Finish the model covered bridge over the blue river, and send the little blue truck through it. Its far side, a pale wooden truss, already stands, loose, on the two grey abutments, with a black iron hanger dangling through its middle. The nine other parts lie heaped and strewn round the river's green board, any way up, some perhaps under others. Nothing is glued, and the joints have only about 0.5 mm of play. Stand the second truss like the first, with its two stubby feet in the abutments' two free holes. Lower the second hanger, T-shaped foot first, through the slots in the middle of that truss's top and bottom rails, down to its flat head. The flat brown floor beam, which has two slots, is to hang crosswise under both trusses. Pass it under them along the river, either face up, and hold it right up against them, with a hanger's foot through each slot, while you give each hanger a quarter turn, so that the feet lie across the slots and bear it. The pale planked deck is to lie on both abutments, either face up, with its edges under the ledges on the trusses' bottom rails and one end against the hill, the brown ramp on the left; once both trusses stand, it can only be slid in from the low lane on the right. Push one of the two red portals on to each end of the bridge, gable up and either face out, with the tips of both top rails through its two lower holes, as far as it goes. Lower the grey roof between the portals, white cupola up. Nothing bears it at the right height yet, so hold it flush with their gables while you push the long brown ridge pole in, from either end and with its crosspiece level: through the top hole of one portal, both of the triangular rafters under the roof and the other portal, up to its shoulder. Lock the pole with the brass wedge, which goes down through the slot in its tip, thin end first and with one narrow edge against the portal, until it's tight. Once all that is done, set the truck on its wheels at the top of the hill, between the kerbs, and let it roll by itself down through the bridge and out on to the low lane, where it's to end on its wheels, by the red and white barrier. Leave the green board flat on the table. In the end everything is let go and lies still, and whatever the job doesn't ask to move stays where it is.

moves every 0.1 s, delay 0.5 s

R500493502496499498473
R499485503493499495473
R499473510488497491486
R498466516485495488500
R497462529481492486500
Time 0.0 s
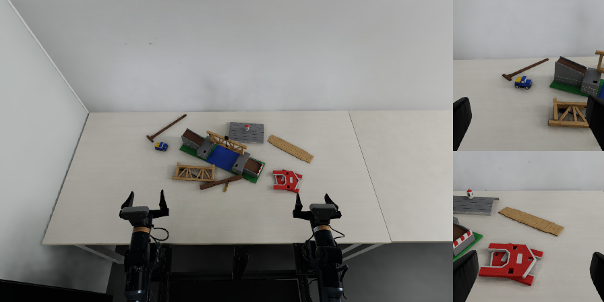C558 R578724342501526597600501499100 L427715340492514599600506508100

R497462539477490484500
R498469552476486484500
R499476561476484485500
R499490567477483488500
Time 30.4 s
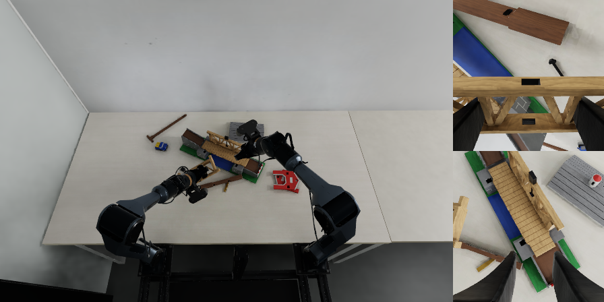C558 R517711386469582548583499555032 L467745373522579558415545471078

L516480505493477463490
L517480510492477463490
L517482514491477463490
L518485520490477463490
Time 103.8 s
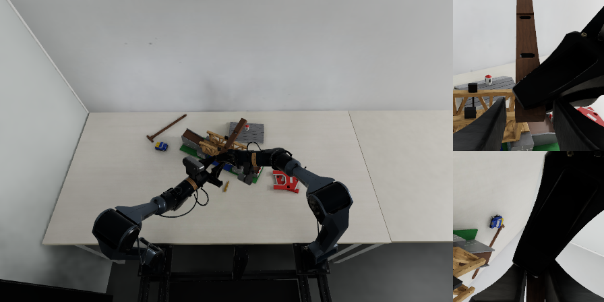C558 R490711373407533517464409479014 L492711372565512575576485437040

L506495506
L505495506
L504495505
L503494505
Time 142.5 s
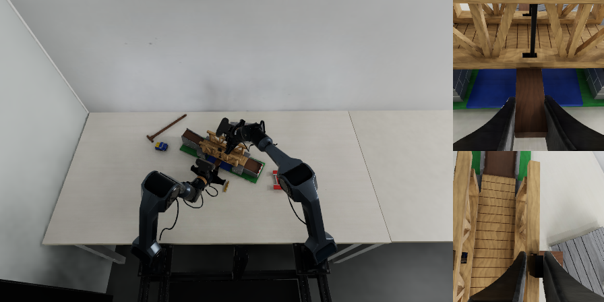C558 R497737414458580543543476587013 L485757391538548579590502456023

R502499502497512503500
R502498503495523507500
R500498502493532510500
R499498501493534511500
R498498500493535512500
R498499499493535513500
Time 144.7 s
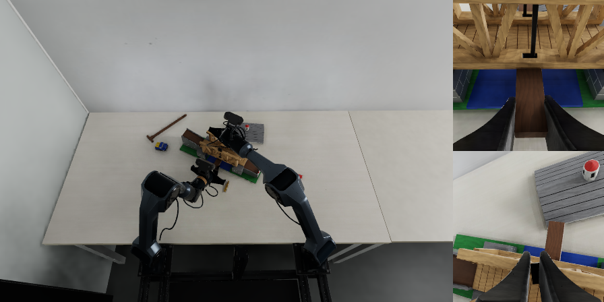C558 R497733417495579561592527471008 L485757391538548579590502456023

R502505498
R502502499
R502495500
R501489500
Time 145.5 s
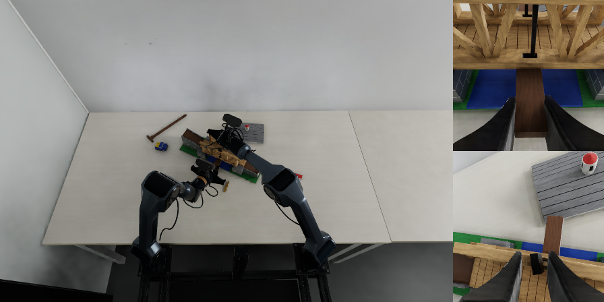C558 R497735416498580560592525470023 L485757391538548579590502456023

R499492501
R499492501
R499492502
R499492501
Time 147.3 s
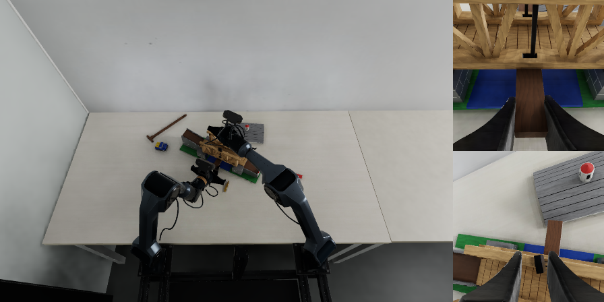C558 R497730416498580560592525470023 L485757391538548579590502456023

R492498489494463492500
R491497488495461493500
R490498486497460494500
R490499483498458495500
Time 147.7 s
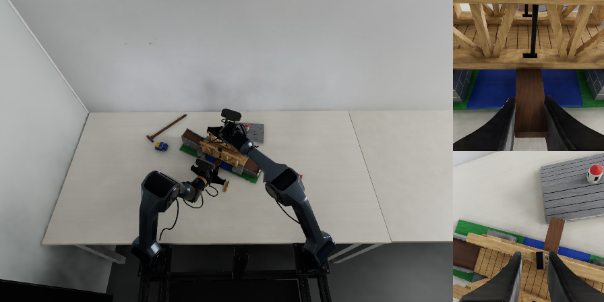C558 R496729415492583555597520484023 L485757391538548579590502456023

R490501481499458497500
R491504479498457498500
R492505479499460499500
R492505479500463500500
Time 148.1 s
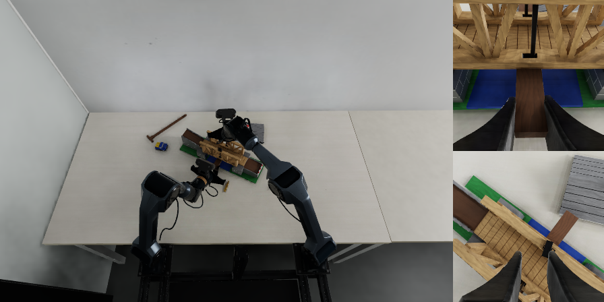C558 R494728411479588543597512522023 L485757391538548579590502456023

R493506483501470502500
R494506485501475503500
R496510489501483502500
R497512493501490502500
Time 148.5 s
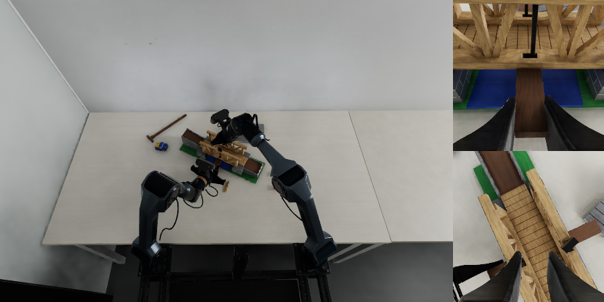C558 R492727406464589529576510564023 L485757391538548579590502456023

R498510496500495501500
R498505500
R498502502
R498502502
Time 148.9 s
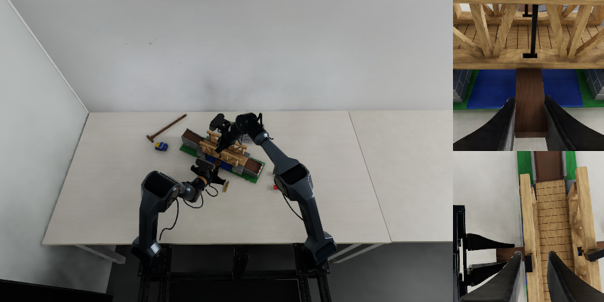C558 R490728401455588517552510585023 L485757391538548579590502456023

R498502501
R498502501
R498502501
R499502501
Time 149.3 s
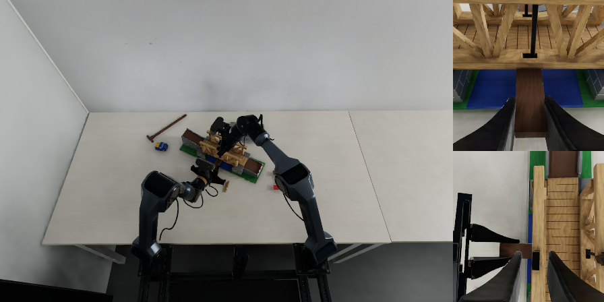C558 R490731399453587513544510589023 L485757391538548579590502456023

R500503500
R500503500
R500502500
hold
hold
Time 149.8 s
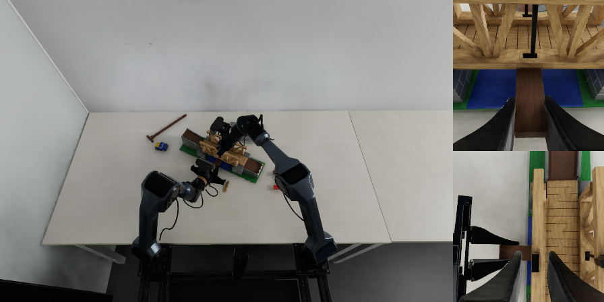C558 R490731399452587513544510589023 L485757391538548579590502456023

hold
hold
hold
hold
hold
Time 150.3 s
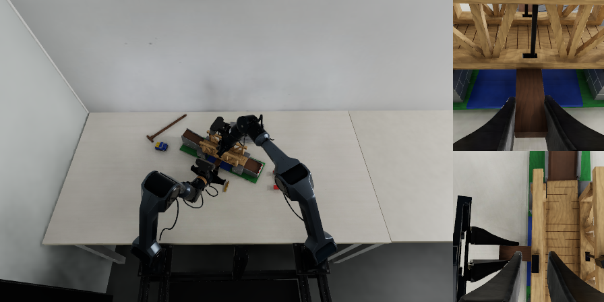C558 R490731399452587513544511589023 L485757391538548579590502456023

R500501500
R500502500
R500506500
R500509500
R500510500
R499510500
R499510500
R499509499
R499506499
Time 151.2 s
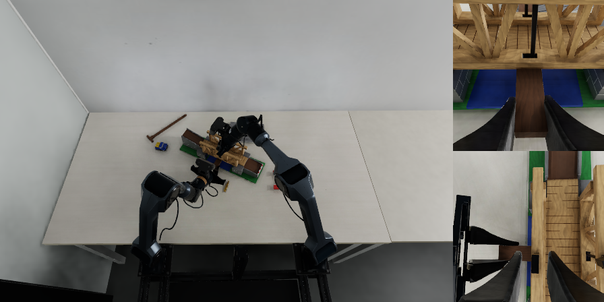C558 R490732399452587513544511589023 L485757391538548579590502456023

R499504499
R498502499
R498502499
R499502499
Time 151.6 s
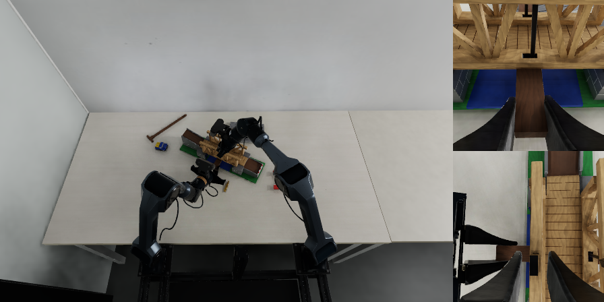C558 R490735400452587513544511589023 L485757391538548579590502456023

R499501499
R499501499
hold
hold
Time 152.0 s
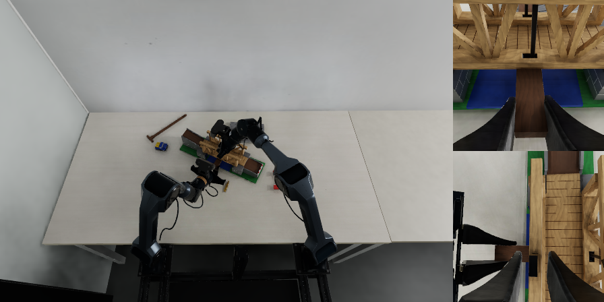C558 R490736400452587513544511589023 L485757391538548579590502456023

hold
hold
R499500499500500500486
R499500499500500500486
R499500499500500500494
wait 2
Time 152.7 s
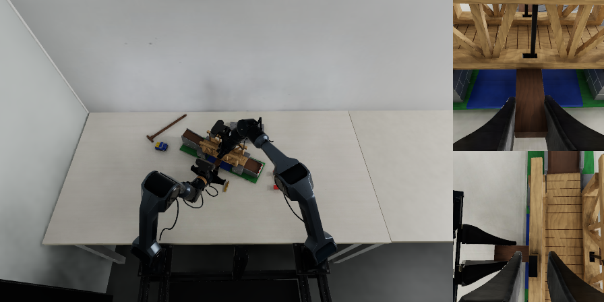C558 R490736400452587513544511589023 L485757391538548579590502456023

hold
R500499501499513501500
R500499501497526502500
R500498501496535503500
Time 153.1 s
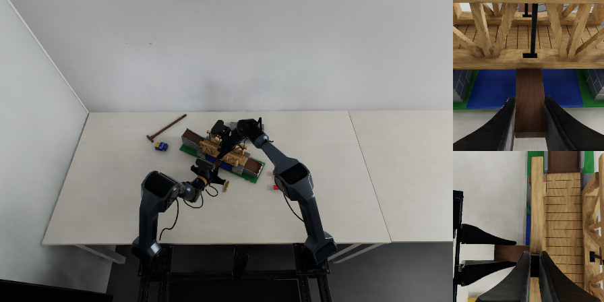C558 R490736400452587513544511589008 L485757391538548579590502456023

R500498501496538503500
R500498501495539504500
R500498500495539504500
R500498500496539505500
R499498500496539505500
R499498499497539505500
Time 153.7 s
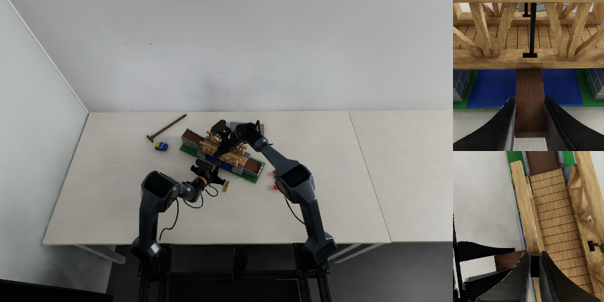C558 R490736400456587524566514574008 L485757391538548579590502456023

R499498499497539505500
R500498500497539505500
R499498500497540506500
R499497500498540506500
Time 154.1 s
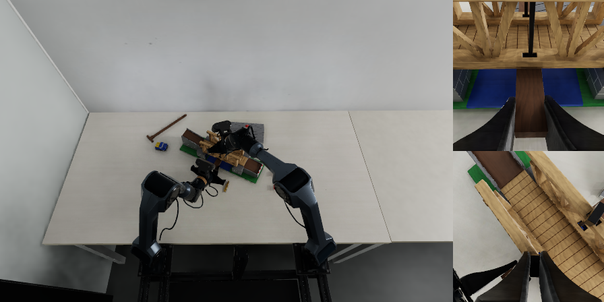C558 R490736401467587537591519538009 L485757391538548579590502456023

R498497500499540506500
R498498500500527504500
R498498500501515503500
R497498500501505502500
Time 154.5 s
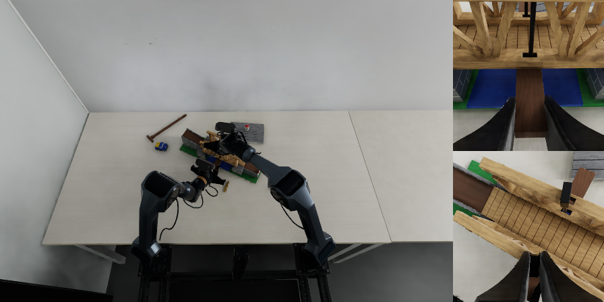C558 R490736401482587546597523495009 L485757391538548579590502456023

R497498500
R497498500501501501513
R497498500501501501513
R498498501501501500507
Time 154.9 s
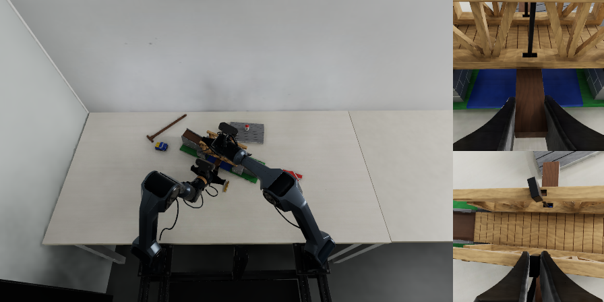C558 R491736401496587549588526460010 L485757391538548579590502456023

R501499502
R503499502
R504500501
R504494501
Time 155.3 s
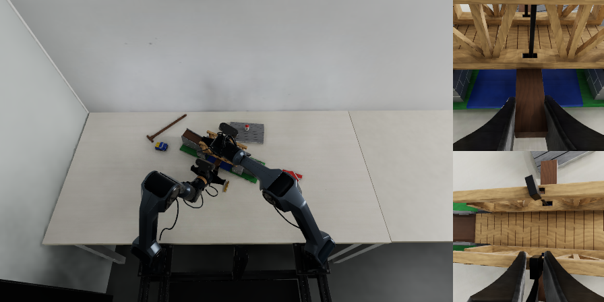C558 R490736401496587549586528457019 L485757391538548579590502456023

R503489501
R503485501
R504485500
R504491499
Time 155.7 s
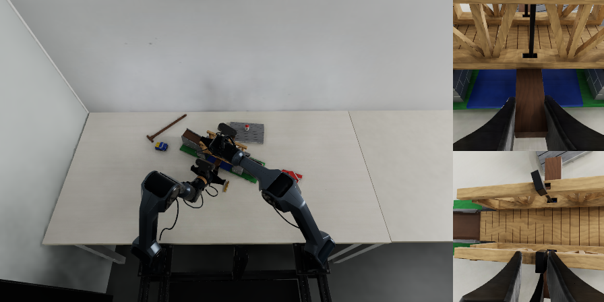C558 R489736400496587550586529457022 L485757391538548579590502456023

R503495499
R502497499
R502497500
R502498500
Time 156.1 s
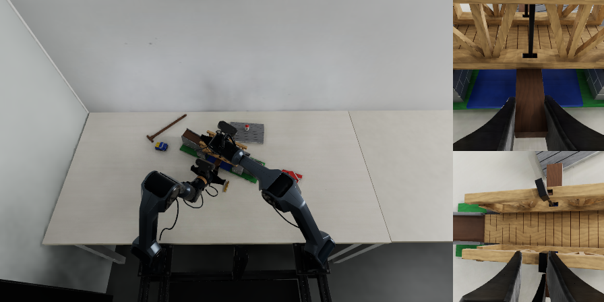C558 R489732401496586550586529457022 L485757391538548579590502456023

R502498499
R502499500
R502499500
R502498500
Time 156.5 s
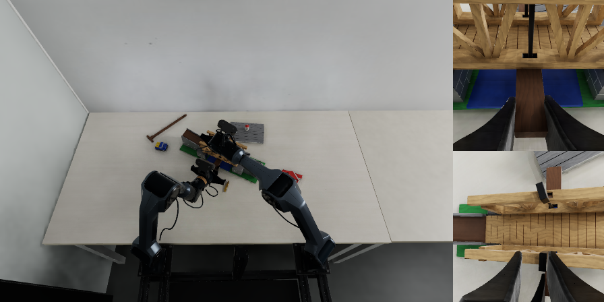C558 R489731401497586550586528458022 L485757391538548579590502456023

R501498500
hold
hold
L500500500500500500519
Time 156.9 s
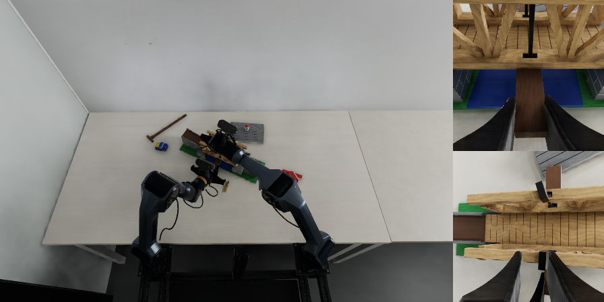C558 R489731401497587550586528458022 L485757391538548579590502456023

L500500500500500500519
L500501500500500500514
L499506497
L498508496497500502500
L498508496497500502500
L498508497497500502500
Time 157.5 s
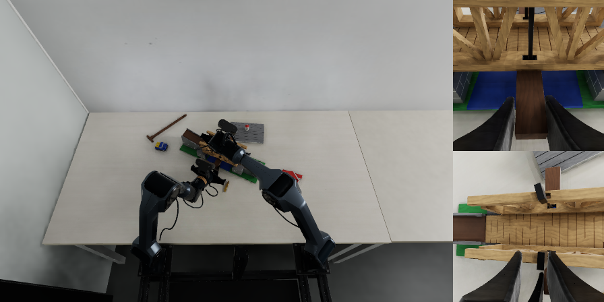C558 R490731401497587550586528457022 L486756391538546580590502456032

L498507497
L499505498
L499503498
L499503499
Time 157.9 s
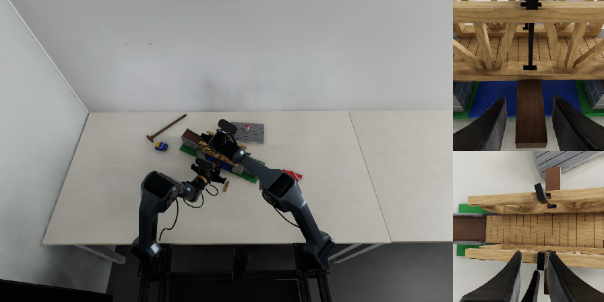C558 R490730401497587550586528457022 L486755392539545581590502456040

L500502499
L500502499
L500502499
hold
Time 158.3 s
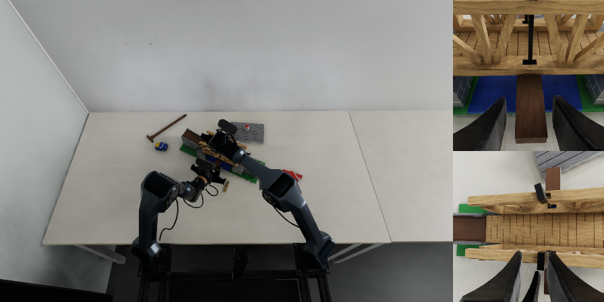C558 R490730401497587550586528457022 L486756391538547580590502456040

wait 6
R503498506501501500500 L499495497
R505495511502502499500 L498490494
R511493523506504498500 L496484492
R516495533508506496500 L496479492
R519499537509507495500 L494474491502502500500
R520501536509507495500 L492470489503503502500
R514507525507505496500 L491473488508509508500
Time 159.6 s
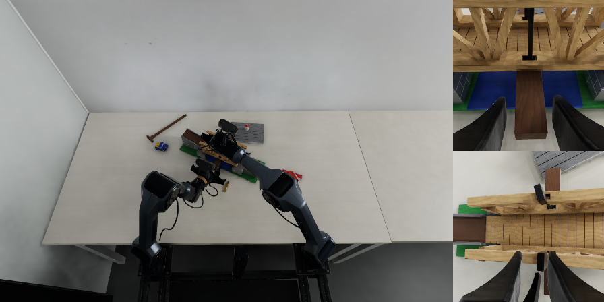C558 R490730401497587550586528457022 L485757390538548579590502456040

R509512516504503497500 L491477489512515514500
R502510509503501499500 L493484490514518516500
R499508506 L496488492514518516500
R498506504 L499490494513516512500
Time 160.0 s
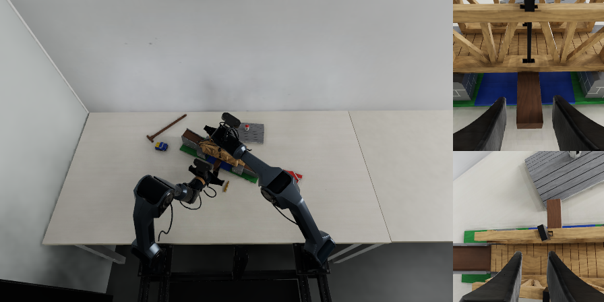C558 R494728411502582557584529455022 L484751387538548579590502456040

R499505504 L500490495511513509500
R499505503 L501490497508508505500
R499505503 L501490499505504502500
R499504503 L501491501504502500500
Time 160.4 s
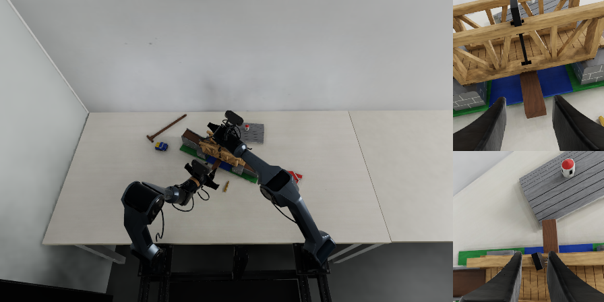C558 R498729415506580560583529453022 L481746383543547577580519444040

R499503502 L501491502503501499500
R500502501 L500492502503501499500
L500492502503501499500
L501493502
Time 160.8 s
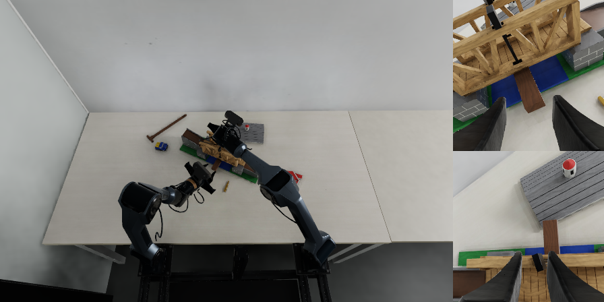C558 R498729416506580560583529453022 L481746381548545575570532436040

L501495501
L501498500
hold
hold
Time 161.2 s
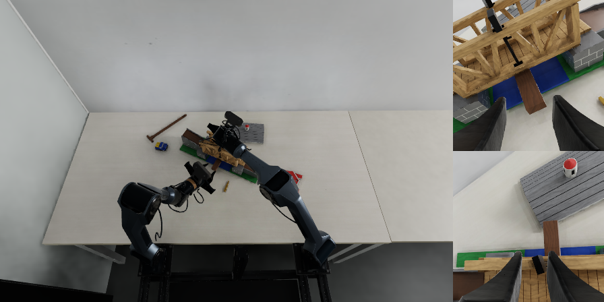C558 R497731416506579561583529453022 L481745381548545575569533436040

hold
hold
R499501500
R499502500
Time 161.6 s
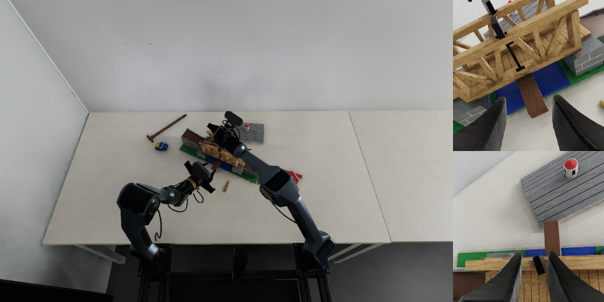C558 R497731416506579561583530453022 L481744381549543576569534436040

R499505500
R498508500
R498509499
R498509499
R498510499
R497508499
R497505499
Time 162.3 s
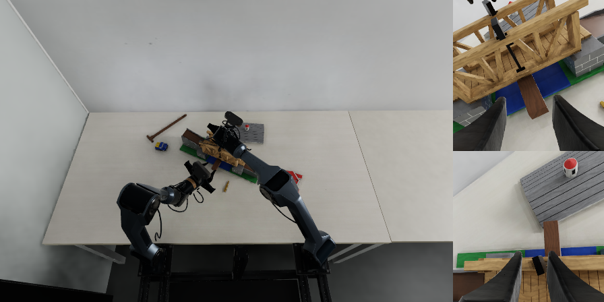C558 R497731416506579561583530453022 L481744381549543576569534436040

R497503499
R497503499
R497503499
R497503499
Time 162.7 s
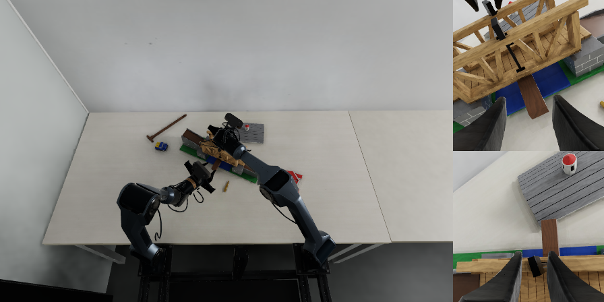C558 R498734416506579561583530453022 L481744381549543576569534436040

R497502499
R497500499
R498499499
hold
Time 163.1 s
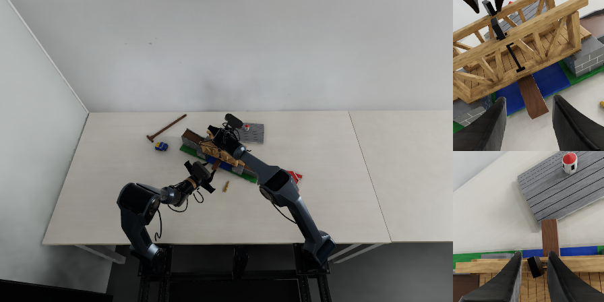C558 R498735417506579561583530453022 L481744381549543576569534436040

hold
R499499500500500500486
R500499500500500500486
R500499500500500500494
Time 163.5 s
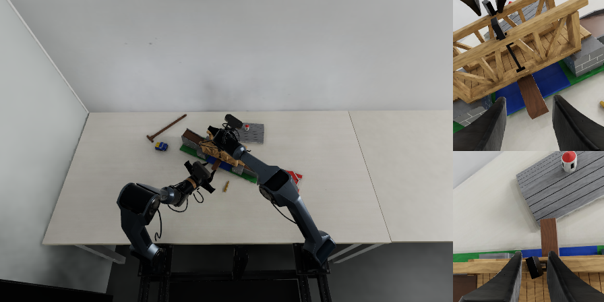C558 R498736417507579561583529453022 L481744381549543576569534436040

hold
hold
hold
hold
hold
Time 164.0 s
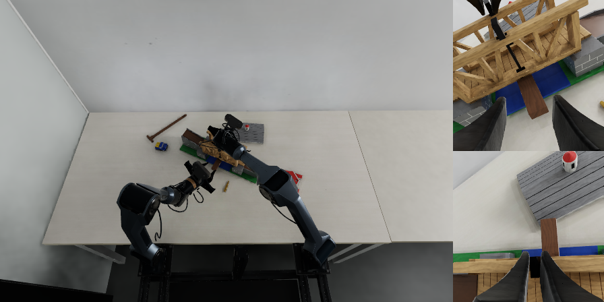C558 R497735417507579561583529453010 L481744381549543576569534436040

hold
hold
R500500500500500500513
R500500500500500500513
R500500500500500500507
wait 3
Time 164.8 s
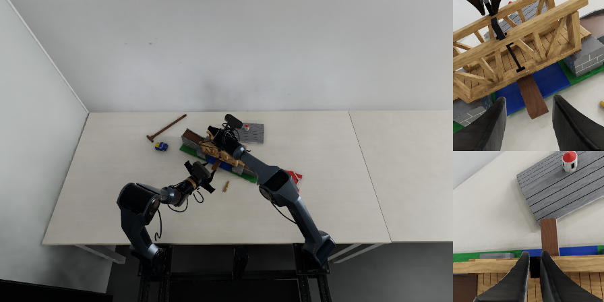C558 R497735417507579561583529453013 L481744381549543576569534436040

R500495499
R500489499
R501485499
R502485499
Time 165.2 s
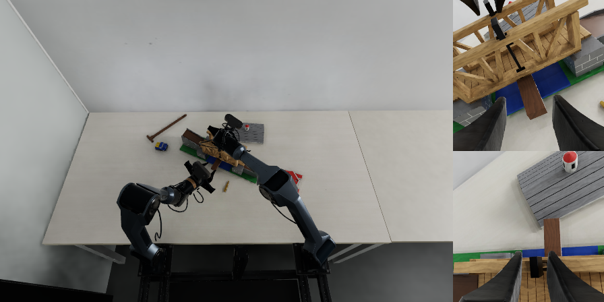C558 R497735417507579561583529453022 L481744381549543576569534436040

R502490498
R501495498
R501499498
R501499498
R500500498
R500500498
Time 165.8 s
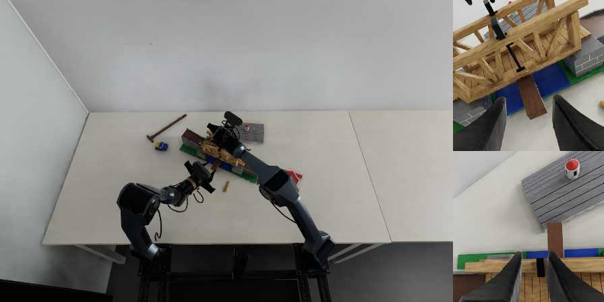C558 R497731417506578562583530454022 L481744381549543576569534436040

hold
hold
hold
hold
hold
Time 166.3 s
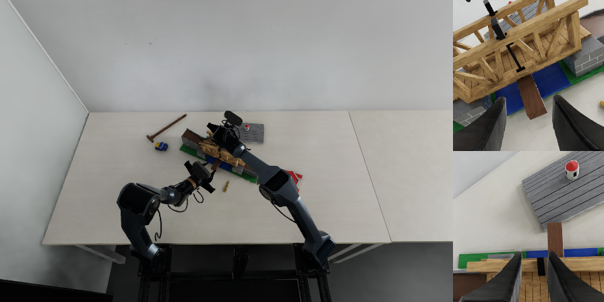C558 R497730417506579561583529453022 L481744381549543576569534436040

R501493500
R501488501
R510488499497502501500
R520490498495504502500
R536499496491507504500
R548505495488509506500
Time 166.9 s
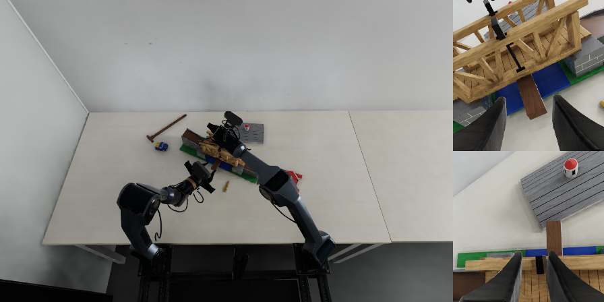C558 R497731416507579561583529453022 L481744381549543576569534436040

R559513488484512508517
R563517482483514510517
R562518475483516512508
R560519470484517513500
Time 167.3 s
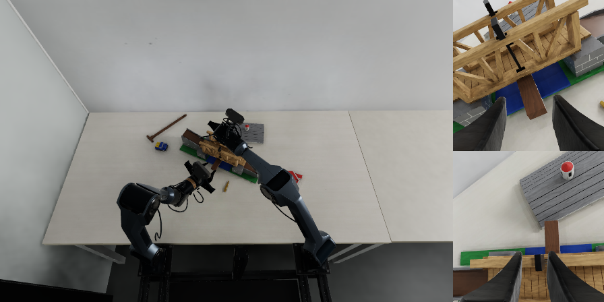C558 R499727415506581558582529451022 L481744381549543576569534436040

R555520465485519514500
R552522461485520515500
R548523457485522516500
R545524454485524517500
